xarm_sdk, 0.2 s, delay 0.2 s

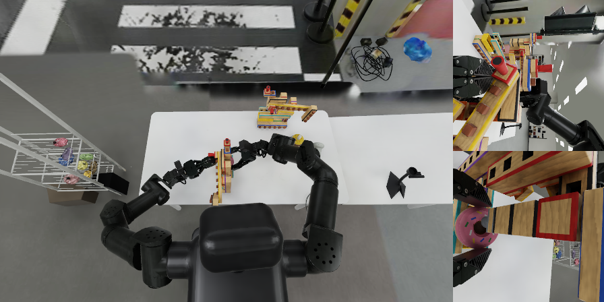R 455 24 150, -9 80 -59, 99 11 0, 72. L 440 68 255, 42 -91 0, -91 -42 0, 0. Camera 47 22 1337, 37 0 -93, -2 -100 -1
right.set_servo_cartesian([454.7, 23.8, 150.1, -180.0, -53.7, 96.0])
right.set_gripper_position(573)
left.set_servo_cartesian([439.5, 67.9, 255.0, 3.0, -89.8, 111.7])
left.set_gripper_position(0)

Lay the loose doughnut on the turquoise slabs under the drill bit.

right.set_servo_cartesian([452.4, 24.1, 148.8, -180.0, -53.8, 95.9])
right.set_gripper_position(248)
left.set_servo_cartesian([439.5, 67.9, 255.1, -0.9, -89.7, 115.7])
